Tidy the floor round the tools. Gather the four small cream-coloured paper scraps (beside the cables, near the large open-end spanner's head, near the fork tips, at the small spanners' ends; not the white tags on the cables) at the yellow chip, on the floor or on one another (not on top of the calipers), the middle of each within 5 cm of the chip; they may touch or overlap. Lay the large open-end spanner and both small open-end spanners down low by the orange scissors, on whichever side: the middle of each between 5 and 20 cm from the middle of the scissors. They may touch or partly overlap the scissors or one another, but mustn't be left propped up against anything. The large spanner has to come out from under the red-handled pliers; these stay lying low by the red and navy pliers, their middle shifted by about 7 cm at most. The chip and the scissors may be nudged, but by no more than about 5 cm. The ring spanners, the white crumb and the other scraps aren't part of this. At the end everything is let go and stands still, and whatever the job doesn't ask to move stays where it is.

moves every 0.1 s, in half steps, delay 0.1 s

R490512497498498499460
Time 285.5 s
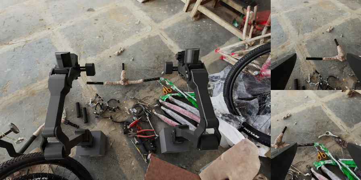C563 R564660376498569572600499504087 L429660371497564577600501503087

R481524494494496498460
R460556488487490496469
R443576481483486493490
R430600477478484491508
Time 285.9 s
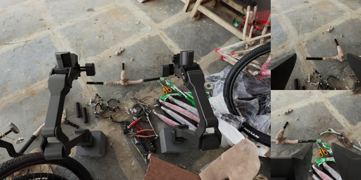C563 R558668374496574568600497509037 L429660371497564577600501503087

R424604475478482491500
R422608474476482491500
R423608473476482491500
R422606474476482491500
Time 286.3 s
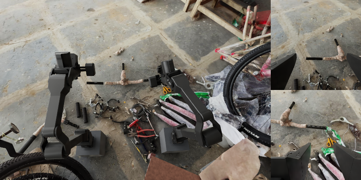C563 R543688369494584555597493522039 L429660371497564577600501503087

R422606474478482491500
R422606474478482491500
R423606473476482491500
R422604474476482491500
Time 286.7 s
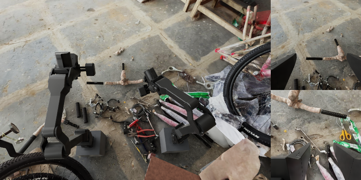C563 R528709364494592540593491535039 L429660371497564577600501503087

R422604474478482491500
R422604474477482493500
R420604474475480493500
R422604474476482491500
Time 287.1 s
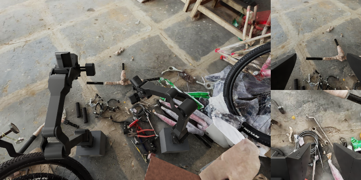C563 R513731358497597523587492548039 L429660371497564577600501503087

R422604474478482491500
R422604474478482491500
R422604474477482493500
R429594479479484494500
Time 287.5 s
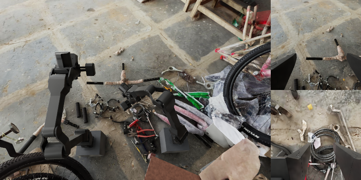C563 R497752353501600507580495559039 L429660371497564577600501503087

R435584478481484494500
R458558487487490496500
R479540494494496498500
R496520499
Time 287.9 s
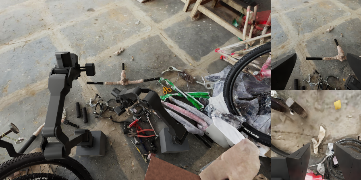C563 R487767349505600496575499566039 L429660371497564577600501503087

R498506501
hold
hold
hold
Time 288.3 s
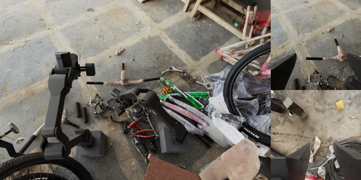C563 R487769349505600495575500566039 L429660371497564577600501503087

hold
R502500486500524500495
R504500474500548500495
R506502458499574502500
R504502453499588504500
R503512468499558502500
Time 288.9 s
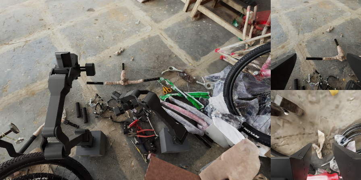C563 R488769343503600495594499535034 L429660371497564577600501503087

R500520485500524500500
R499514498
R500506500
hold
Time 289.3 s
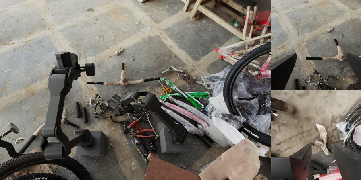C563 R488772340502600495599499517034 L429660371497564577600501503087

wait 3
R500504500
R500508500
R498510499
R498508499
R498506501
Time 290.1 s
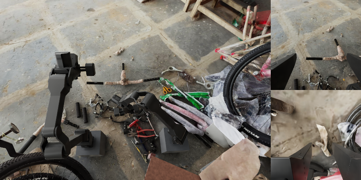C563 R488773340502600495599499517034 L429660371497564577600501503087

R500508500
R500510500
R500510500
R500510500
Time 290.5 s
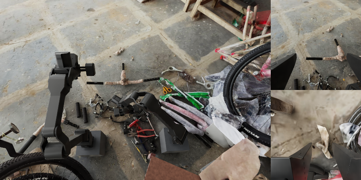C563 R488775340502600495599499517034 L429660371497564577600501503087

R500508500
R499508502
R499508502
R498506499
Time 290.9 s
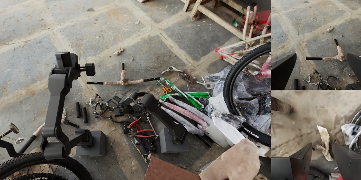C563 R488776340502600495599499517034 L429660371497564577600501503087

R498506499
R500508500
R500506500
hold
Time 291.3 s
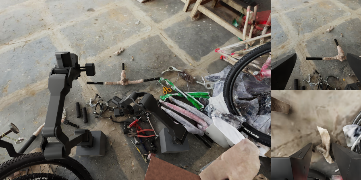C563 R488777340502600495599499517034 L429660371497564577600501503087

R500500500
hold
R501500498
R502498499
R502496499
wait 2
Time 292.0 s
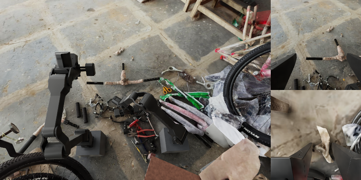C563 R488777340502600495599499517034 L429660371497564577600501503087

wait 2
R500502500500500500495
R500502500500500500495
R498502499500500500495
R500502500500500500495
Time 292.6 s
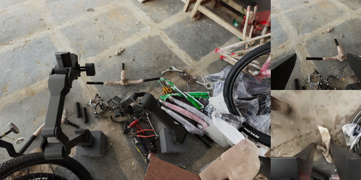C563 R488777340502600495599499517027 L429660371497564577600501503087

R500500500500500500495
R500500500500500500495
R500500500500500500495
R500500500500500500495
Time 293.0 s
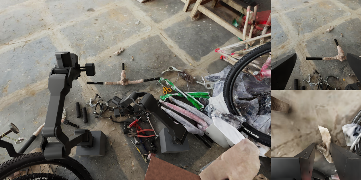C563 R488777340502600495599499517024 L429660371497564577600501503087

R500492500500500500508
R498482499
R498462506
R498448512
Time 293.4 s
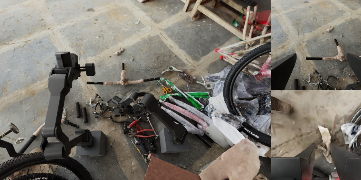C563 R488775340502600495599499517023 L429660371497564577600501503087

R493460544499496502500
R488480576501492502500
R485492606502488501500
R484496616501488498500
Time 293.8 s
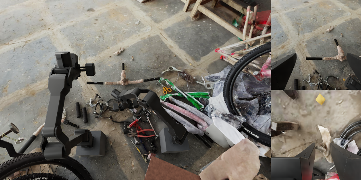C563 R486769351501600496598500520023 L429660371497564577600501503087

R482500607500488500500
R488504595500490500500
R489520557500494500500
R494532527
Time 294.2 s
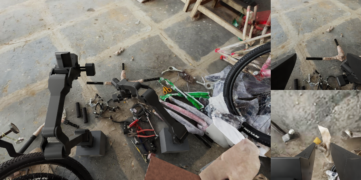C563 R484770371502600495596499527023 L429660371497564577600501503087

R498540508
R501538504
R499522502
R498508499
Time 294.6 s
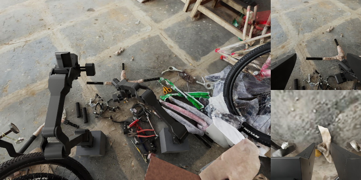C563 R483777373502600495596499527023 L429660371497564577600501503087

hold
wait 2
R500500500500498500514
R500500500500500500510
hold
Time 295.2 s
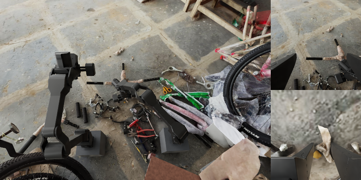C563 R483777373502600495596499527033 L429660371497564577600501503087

hold
hold
hold
hold
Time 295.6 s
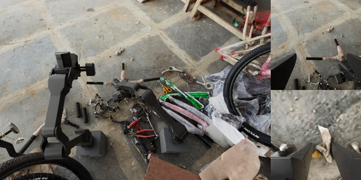C563 R483777373502600495596499527033 L429660371497564577600501503087

hold
R500482500
R502464501
R516456496502496501500
R530458492504494501500
R572480484508486502500
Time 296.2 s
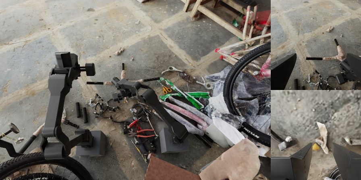C563 R485771372502600496596499528033 L429660371497564577600501503087

R606496475510478503500
R614504474510478501500
R599504477510480503500
R558506486508488502500
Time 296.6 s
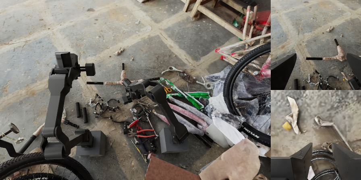C563 R503769368500600501591499541033 L429660371497564577600501503087

R529512494504494501500
R504506501
hold
hold
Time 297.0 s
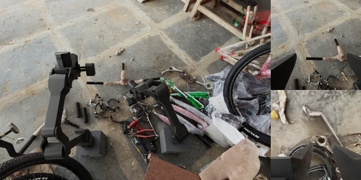C563 R509770366499600504589499545033 L429660371497564577600501503087

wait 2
R500504500
R499508502
R499510502
R499510502
R500508500
